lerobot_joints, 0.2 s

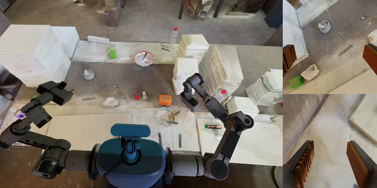R joints 25 59 -70 84 114 90, 400 -392 107, -3 -33 -94, -82 -53 21, 34. L joints -78 23 -116 -102 101 -18, 370 403 371, 77 0 -64, -35 -84 -41, 68. Camera -103 -46 1084, 53 2 -85, 4 -100 1
{"right_j1.pos": 25.2, "right_j2.pos": 58.7, "right_j3.pos": -69.9, "right_j4.pos": 83.5, "right_j5.pos": 113.6, "right_j6.pos": 90.5, "right_grip.pos": 49, "left_j1.pos": -77.8, "left_j2.pos": 23.0, "left_j3.pos": -116.1, "left_j4.pos": -102.5, "left_j5.pos": 100.6, "left_j6.pos": -17.9, "left_grip.pos": 100}

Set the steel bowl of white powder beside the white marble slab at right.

{"right_j1.pos": 25.1, "right_j2.pos": 71.7, "right_j3.pos": -61.7, "right_j4.pos": 85.0, "right_j5.pos": 113.5, "right_j6.pos": 81.9, "right_grip.pos": 47, "left_j1.pos": -77.8, "left_j2.pos": 23.0, "left_j3.pos": -116.1, "left_j4.pos": -102.5, "left_j5.pos": 100.6, "left_j6.pos": -17.9, "left_grip.pos": 100}
